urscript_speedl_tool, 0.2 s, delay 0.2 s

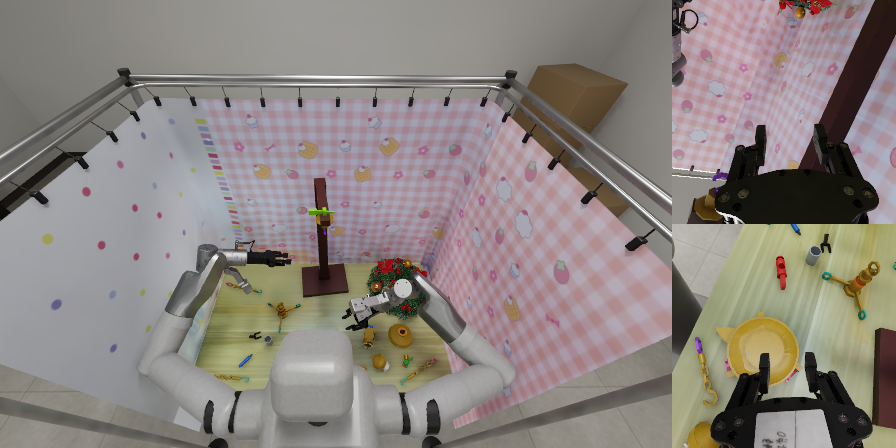R 52 932 404, -73 67 -13, -32 -17 93, 32. L -177 784 572, 90 36 25, -39 40 83, 43. Camera 1173, 1 72 69, 100 -1 0

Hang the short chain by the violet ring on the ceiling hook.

speedl(in_tool([-0.031, -0.054, 0.048, 0.16, -0.13, -0.09]), a=5) # right
rq_move(139) # right
speedl(in_tool([0.033, 0.021, 0.011, 0.05, 0.19, 0.16]), a=5) # left
rq_move(95) # left
